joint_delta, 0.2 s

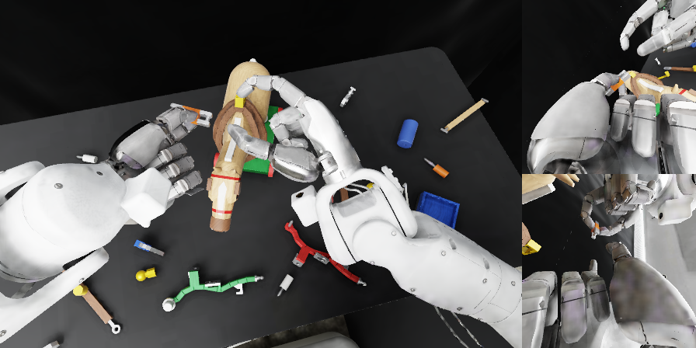R joints 37 -32 42 109 -85 -33 -15, 485 17 345, 42 91 0, -91 41 -10, 38, tips -43 -77 196, -39 -123 196, -18 -80 94, 2 -81 88, 23 -81 82. L joints 136 -46 -50 113 80 -23 0, 503 78 329, 57 -82 -3, 3 5 -100, 6, tips -35 92 189, -36 106 190, -17 77 97, 3 78 91, 24 78 85. Camera 265 36 727, 33 -7 -94, -21 -98 0

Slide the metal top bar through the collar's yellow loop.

R500500500500500500500502t500500500i500500500 L475493548502537494527494l500500500
